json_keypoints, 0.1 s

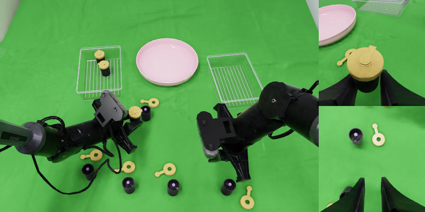R 279 -123 132, 1 39 -92, 97 23 11, 20. L 396 64 76, 63 -61 -48, -74 -66 -13, 27. Camera 9 -25 688, 57 4 -82, 6 -100 0
{"right": {"points": [277.9, -170.1, 241.9, 259.2, -127.6, 129.5, 297.8, -118.3, 133.7]}, "left": {"points": [320.2, 137.8, 133.4, 378.3, 48.7, 73.2, 413.1, 79.5, 79.4]}}

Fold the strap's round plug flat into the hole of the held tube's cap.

{"right": {"points": [271.5, -213.4, 223.2, 251.0, -189.7, 104.9, 297.4, -176.0, 109.6]}, "left": {"points": [364.6, 170.6, 151.4, 446.0, 109.6, 85.6, 463.2, 137.5, 89.4]}}
